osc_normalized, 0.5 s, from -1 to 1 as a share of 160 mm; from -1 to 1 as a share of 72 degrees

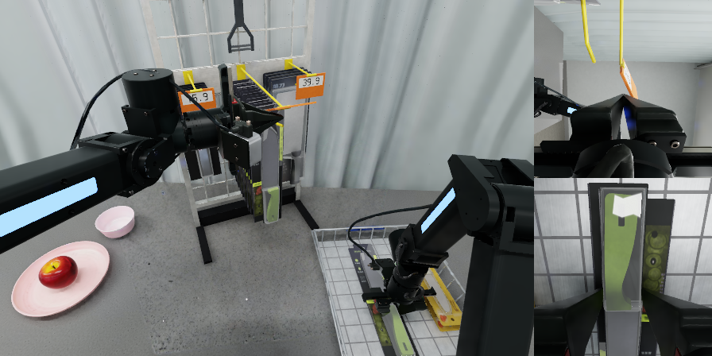R 271 -316 22, -2 0 -100, 0 100 0, 42. L 358 -32 517, 31 -95 -2, 2 -1 100, 0. Camera -57 3 709, 80 -4 -60, -6 -100 -1

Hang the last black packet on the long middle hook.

[0.001, 0.002, 0.175, 0.000, -0.002, 0.000, 1.00, 0.000, 0.000, 0.000, 0.000, 0.000, 0.000, 1.00]
